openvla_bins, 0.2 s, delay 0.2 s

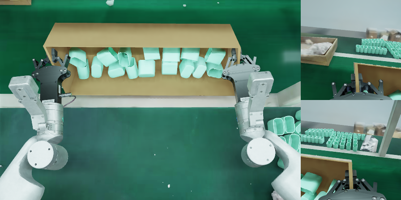R 220 -120 728, -9 -95 31, 99 -13 -10, 6. L -248 -115 719, -9 -95 30, 99 -12 -10, 6. Camera 856, 1 -21 -98

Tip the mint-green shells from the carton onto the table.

128 149 130 131 129 131 0 128 149 131 132 130 129 0
